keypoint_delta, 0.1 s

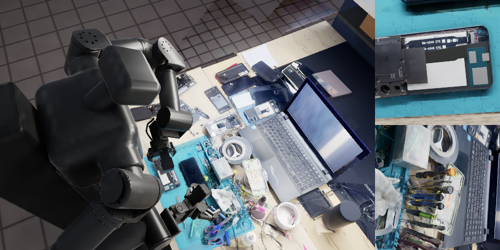R 93 1104 319, 66 60 45, 56 0 -83, 107. L -108 1181 522, -1 100 -1, -95 -1 -31, 82. Camera 1231, 0 87 50, 100 0 0

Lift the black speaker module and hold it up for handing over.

L525492540539501530467499476
